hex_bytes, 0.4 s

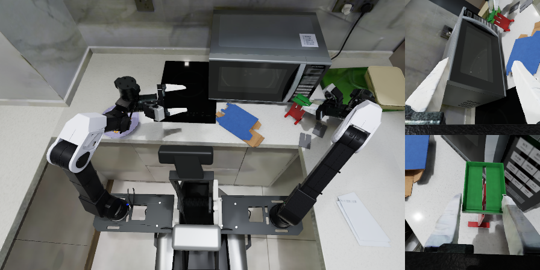R 444 746 572, -61 46 64, 72 1 69, 50. L -85 595 480, 97 12 19, -1 88 -47, 77. Camera 888, -2 87 49, 100 2 0

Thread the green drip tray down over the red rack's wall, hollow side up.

78B80A82882181A7FF9A38008008008008008003C7
